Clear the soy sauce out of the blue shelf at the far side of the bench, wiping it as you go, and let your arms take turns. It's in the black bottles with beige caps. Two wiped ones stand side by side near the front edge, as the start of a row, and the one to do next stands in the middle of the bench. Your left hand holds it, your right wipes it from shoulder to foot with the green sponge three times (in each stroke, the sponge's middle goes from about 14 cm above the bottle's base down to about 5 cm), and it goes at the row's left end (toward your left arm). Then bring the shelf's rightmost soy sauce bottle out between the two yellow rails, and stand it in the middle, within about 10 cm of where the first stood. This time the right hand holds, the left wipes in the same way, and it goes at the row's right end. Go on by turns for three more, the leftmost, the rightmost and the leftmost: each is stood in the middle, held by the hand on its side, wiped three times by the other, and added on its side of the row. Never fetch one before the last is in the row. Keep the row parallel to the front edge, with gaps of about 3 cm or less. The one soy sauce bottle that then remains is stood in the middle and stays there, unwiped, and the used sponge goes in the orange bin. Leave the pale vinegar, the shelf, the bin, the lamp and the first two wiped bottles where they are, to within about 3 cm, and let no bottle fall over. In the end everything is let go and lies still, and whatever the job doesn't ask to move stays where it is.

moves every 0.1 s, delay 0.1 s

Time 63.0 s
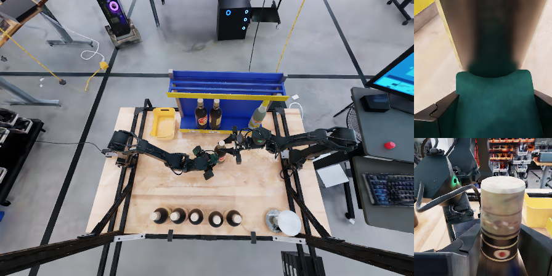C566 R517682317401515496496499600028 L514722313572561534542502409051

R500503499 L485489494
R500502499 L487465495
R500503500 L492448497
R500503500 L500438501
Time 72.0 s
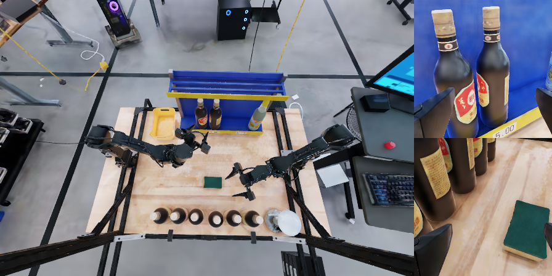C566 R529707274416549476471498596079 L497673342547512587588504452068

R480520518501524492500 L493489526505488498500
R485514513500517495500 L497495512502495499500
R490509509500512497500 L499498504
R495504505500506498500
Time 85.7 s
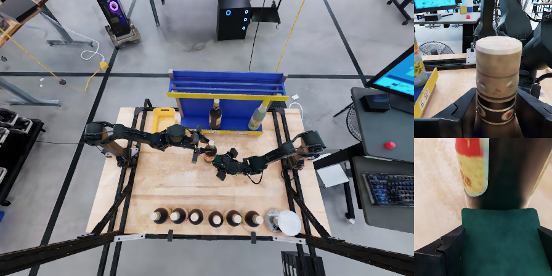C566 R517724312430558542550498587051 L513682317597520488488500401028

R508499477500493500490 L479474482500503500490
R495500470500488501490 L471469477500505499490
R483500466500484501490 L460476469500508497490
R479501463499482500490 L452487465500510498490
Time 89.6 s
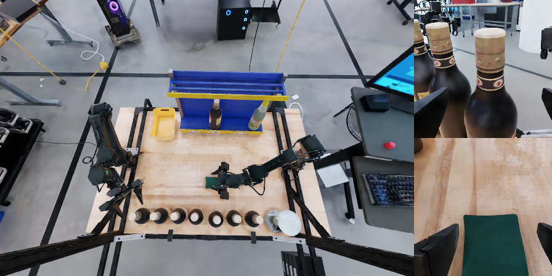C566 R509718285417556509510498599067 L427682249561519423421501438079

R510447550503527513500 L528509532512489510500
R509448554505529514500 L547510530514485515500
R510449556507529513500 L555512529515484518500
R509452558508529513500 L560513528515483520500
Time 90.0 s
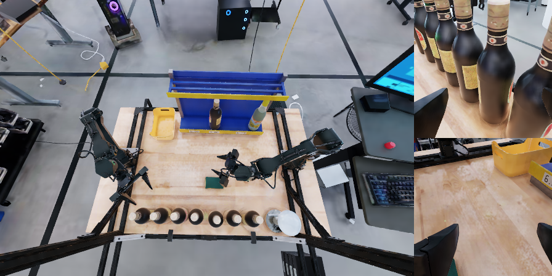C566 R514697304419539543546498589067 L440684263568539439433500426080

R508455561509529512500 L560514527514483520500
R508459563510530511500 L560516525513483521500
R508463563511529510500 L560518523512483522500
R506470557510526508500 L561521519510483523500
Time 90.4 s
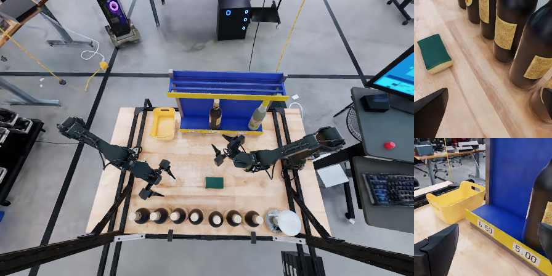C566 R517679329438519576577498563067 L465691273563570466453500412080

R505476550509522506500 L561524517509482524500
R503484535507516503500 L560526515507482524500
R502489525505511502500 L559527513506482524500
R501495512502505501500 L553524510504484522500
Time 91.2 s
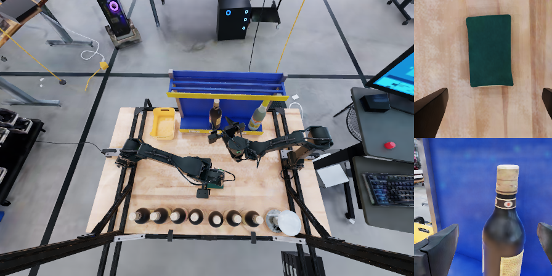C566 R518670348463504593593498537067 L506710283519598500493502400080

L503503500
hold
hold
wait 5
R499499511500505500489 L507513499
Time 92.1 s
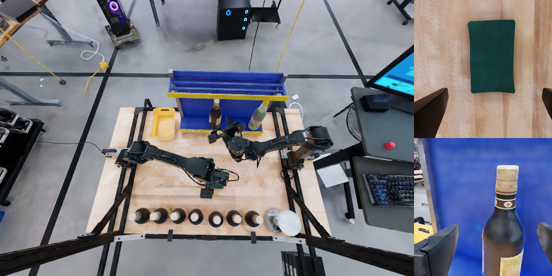C566 R519670348463504593593498537067 L508711283516599501495502400080

R498498523500511500489 L515526501
R498498531500513500493 L517532501
R497498532500512500500 L515531500
R496499532500509500500 L511527499
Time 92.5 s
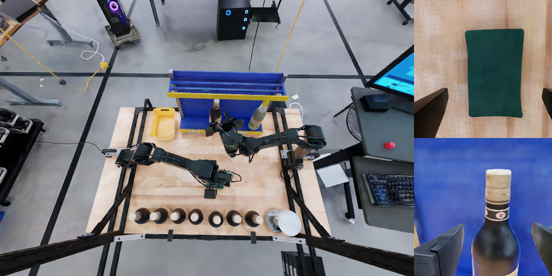C566 R518669357476504597597498524057 L512721283516599501496501400080

R496499531500506500500 L508523500
R496500524 L504513500
R496500518 L502504500
R497500508
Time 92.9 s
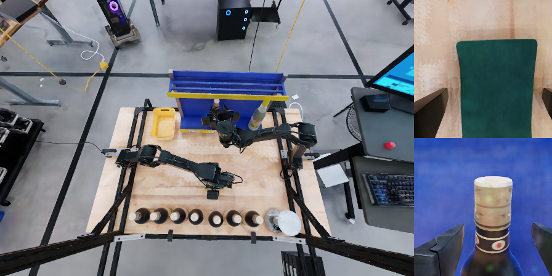C566 R517669369484504599599498516057 L515729283516599501496501400080

R499500502
hold
hold
hold
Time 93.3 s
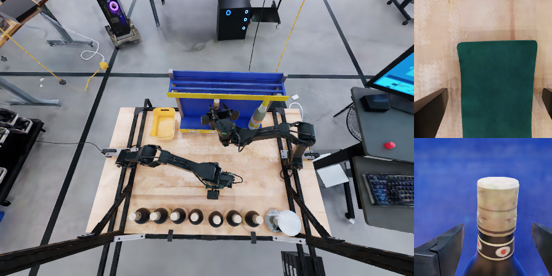C566 R516669370483504598599498517057 L515728283516599501496501400080

hold
R499500501501500500460 L499500500500500500460
R499500500500500500460 L500499499500500499460
R500500500500500500460 L500500500500500500460
R500500500500500500472 L500500501500500500460
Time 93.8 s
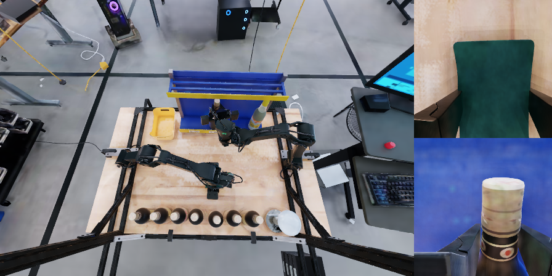C566 R516669370483504598599498517029 L515728283516599501496501400051

R500488500500501500472 L496485502500501500460
R500474500500501500472 L492472504500501500460
R500465496500499500490 L479466515500508500490
R500462492500497502490 L466470527500513500490
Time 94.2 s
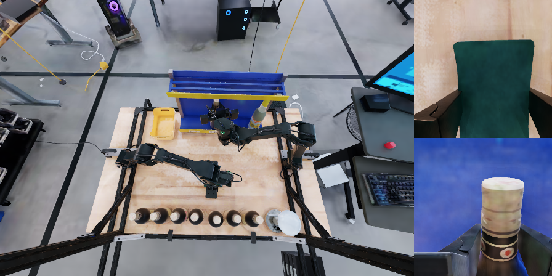C566 R516665370484505599598495516028 L512721284516599500493501400051

R497475473500491502490 L457478538500519500490
R494487456500486502490 L452483542500521500490
R493496443501481502490 L450485543500522500490
R496496465500487502490 L470491526500513500490
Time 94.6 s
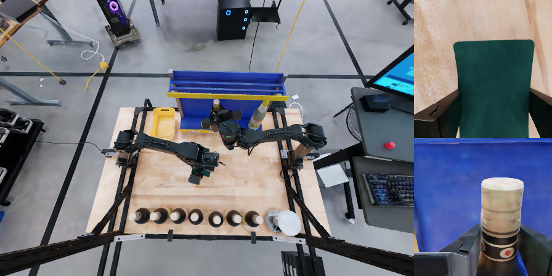C566 R514658360474505596596495527028 L498713297515599495471500404051

R500496488500495502490 L491497508500505500490
R502494502
R501495501
R500495500
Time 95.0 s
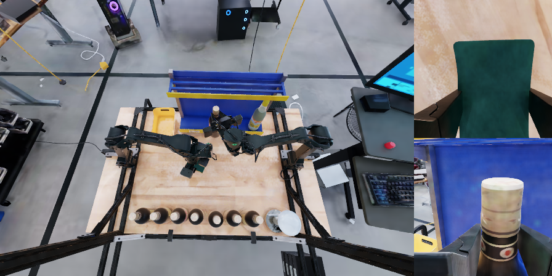C566 R513659351462505593593495538028 L491710303514599493460499408051

R500494500
R500494500
R501495500
R501495500
R501495500
R500495500
R500495500
R500494500 L487497507500503500490
R500494500 L474495515500506501490
R500495486500495502490 L458492524500510501490
R499495473500490503490 L449490529501513500490
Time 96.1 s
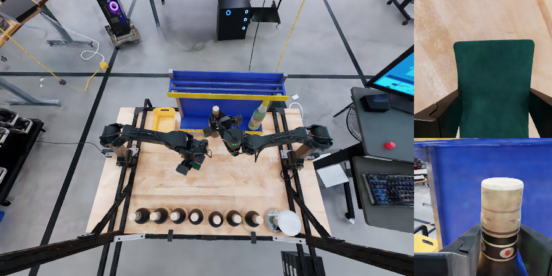C566 R513658351462505592592496538028 L484708307514599492455499411051

R498504457501481503490 L444489531501515500490
R497512448501475503490 L443489531500515500490
R498521446501473502490 L444490533500516500490
R499524448500472503490 L445491535500517500490
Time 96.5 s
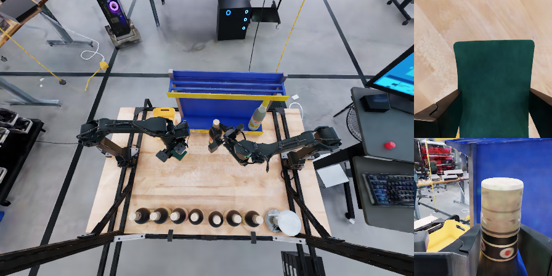C566 R512663333439504579579496562028 L462703320512599489438498422051

R500526461500478503490 L450492541501521501490
R500526471500484502490 L454494546501524501490
R500525484500491501490 L465498552500528500490
R500524493499496501490 L475501556500530500490
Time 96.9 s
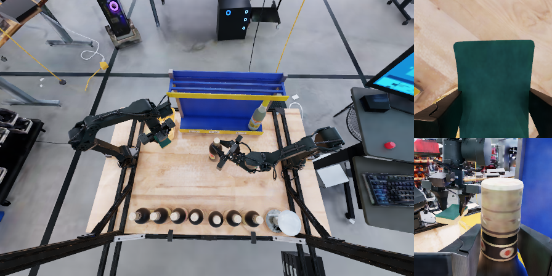C566 R512676319419504559559497581028 L443700337507599485417497444051

R499518498 L486504558501532500490
R499514499499500501490 L491506557501532500490
R499506499 L495515550501527500490
R500503500 L496522543501523500490
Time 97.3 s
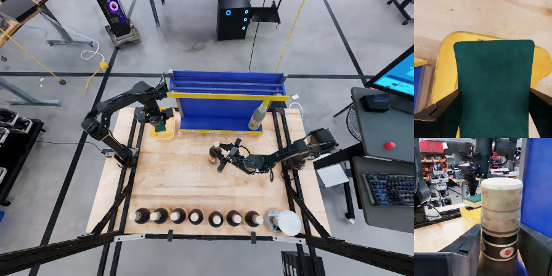C566 R512681318418503557557498582028 L438702358502598482402498479051

R500502499 L499529526500514500490
R500503500 L500532513500506500490
R500502499 L500533503
R500503499 L500531501
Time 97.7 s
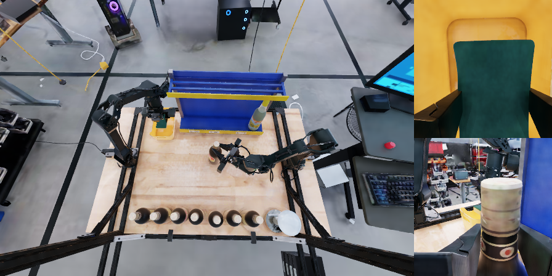C566 R512681318418502558558499582028 L436714369498598481400498501051

R500502499 L500526501
R500503499 L499523500
R500502499 L500512501
R500503499 L500504500
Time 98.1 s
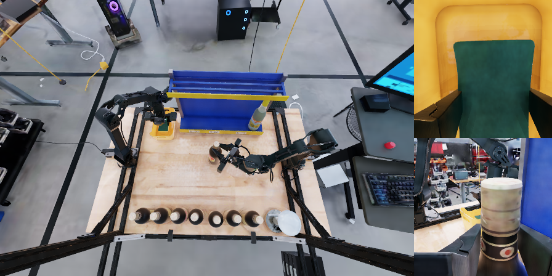C566 R512681318418502558558499582028 L437724369498598482400498501051

R500502499
R500503499
R500502499
R500503499
R500502499
R500503499
R500502499
R501500499500499499533 L500500500500500500515
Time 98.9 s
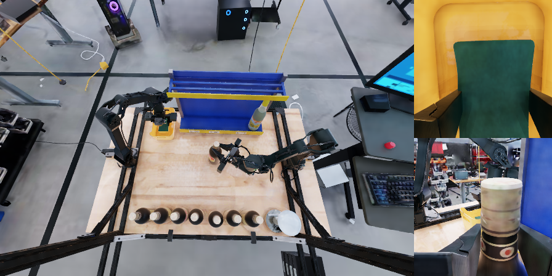C566 R512681318418502558558499582028 L437725369498598482400498501051

R502498498500499499533 L499500500500500500515
R512499491500500499528 L500500500500500500512
R522499485500500500509
R531499480 L500488500
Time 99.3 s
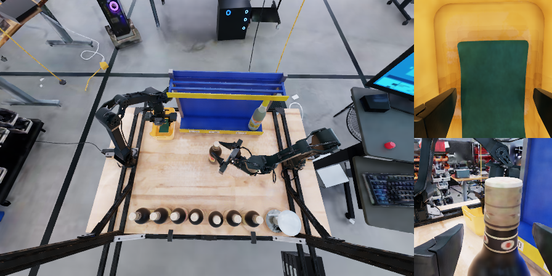C566 R515681315418503557557498582059 L437725369498598482400498501064

R535498477 L500476500
R529498481 L500465500
R521499487 L500461499
R510500494 L500461500
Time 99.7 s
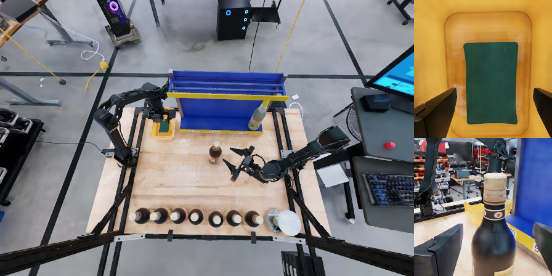C566 R526680308418503557557498582059 L437717370498598482400498501064

R503501497 L499463499
L500472500
L500479500
L500491499
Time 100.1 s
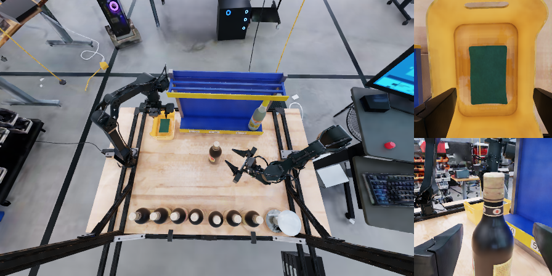C566 R529680306418503557557498582059 L437701370498598481400498501064

L500497499
hold
hold
hold
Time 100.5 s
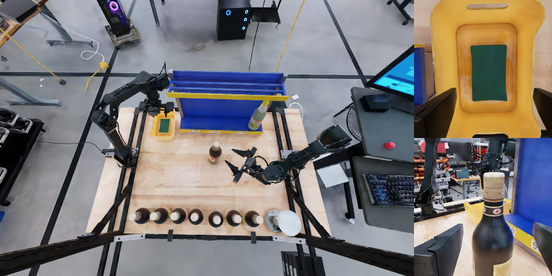C566 R529680306418503557557498582059 L437700370498598482400498501064

hold
hold
hold
hold
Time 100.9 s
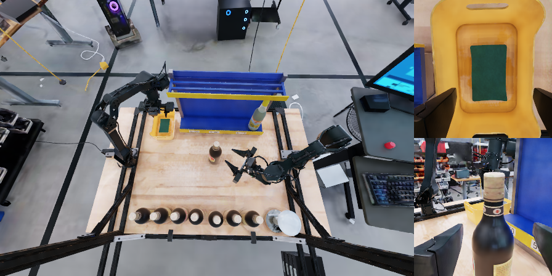C566 R529680306418503557557498582059 L437700370498598482400498501064

hold
hold
hold
hold
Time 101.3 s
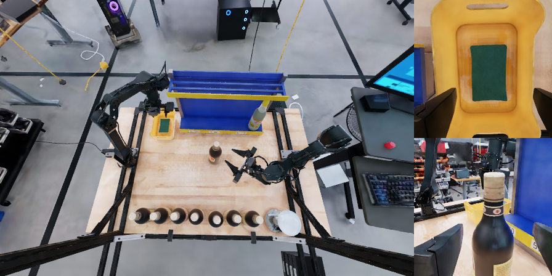C566 R529680306418503557557498582059 L437700370498598482400498501064

hold
hold
hold
hold
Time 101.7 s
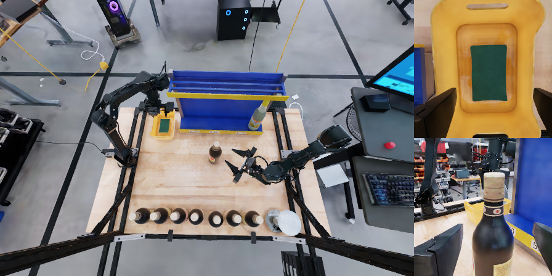C566 R529680306418503557557498582059 L437700370498598482400498501064

done
